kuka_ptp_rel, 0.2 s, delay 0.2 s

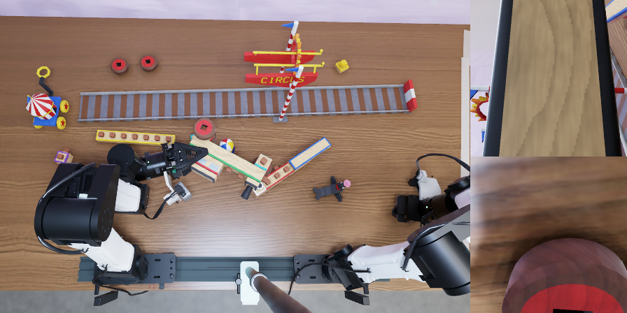R joints -59 100 51 -42 0 -52, 139 -476 19, -1 2 -100, -12 -99 -2, 79. L joints -3 106 16 85 73 94, 268 78 152, 25 -97 -1, -1 1 -100, 31. Camera 40 21 912, 28 -2 -96, 0 -100 2

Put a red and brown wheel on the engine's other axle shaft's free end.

R: PTP_REL {A1 -0.01, A2 0.04, A3 0.08, A4 -0.07, A5 0.00, A6 -0.01}
R: GRIP(79.1)
L: GRIP(0.0)
